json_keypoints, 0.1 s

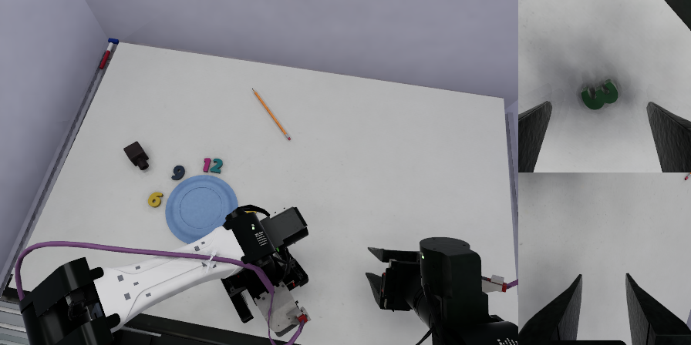R 249 -200 156, 47 7 -88, 87 11 47, 45. L 184 -3 43, -37 -32 -87, -67 74 2, 90. Camera 145 1 779, 36 7 -93, 19 -98 0
{"right": {"points": [193.1, -207.9, 261.5, 220.7, -203.0, 140.3, 277.8, -196.0, 171.2]}, "left": {"points": [228.9, 34.9, 147.6, 147.2, 38.0, 43.9, 220.8, -44.2, 42.1]}}

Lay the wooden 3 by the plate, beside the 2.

{"right": {"points": [193.2, -207.9, 261.6, 221.0, -202.9, 140.5, 277.7, -196.0, 171.3]}, "left": {"points": [226.3, 36.1, 147.1, 144.9, 37.3, 43.1, 218.3, -45.1, 43.2]}}
